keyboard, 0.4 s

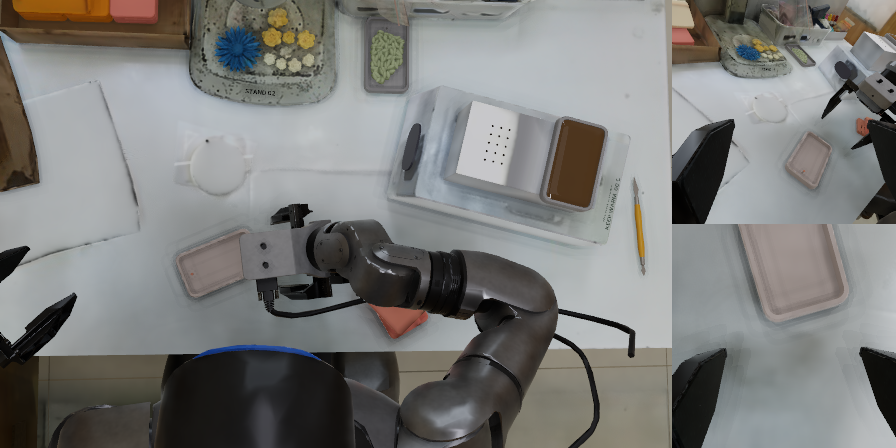R 1 851 13, -48 88 -4, -12 -2 99, 75. L -232 701 -13, 69 25 68, 71 -40 -58, 75. Camera 888, 8 99 6, 100 -8 0

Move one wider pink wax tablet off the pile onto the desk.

R> d63 r6 s13 k1 e20 j10
